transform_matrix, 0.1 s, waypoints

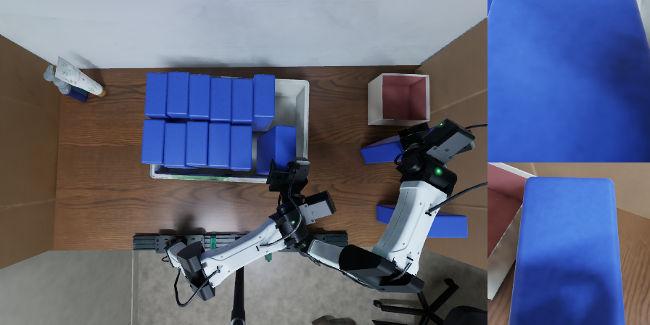R 370 -566 265, 26 -70 -66, -93 -36 1, 92. L 322 -140 231, 82 8 -56, -4 -98 -20, 67. Camera 289 -12 867, 6 0 -100, -1 -100 0
right matrix: 0.245 -0.935 0.258 0.370 -0.618 -0.355 -0.701 -0.566 0.747 0.012 -0.665 0.265; gripper: 0.092
left matrix: 0.564 -0.043 0.824 0.322 -0.192 -0.978 0.080 -0.140 0.803 -0.204 -0.560 0.231; gripper: 0.067

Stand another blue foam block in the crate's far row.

right matrix: 0.249 -0.933 0.262 0.371 -0.615 -0.361 -0.701 -0.566 0.748 0.013 -0.664 0.266; gripper: 0.093
left matrix: 0.538 -0.018 0.842 0.327 -0.192 -0.976 0.102 -0.137 0.821 -0.216 -0.529 0.237; gripper: 0.056
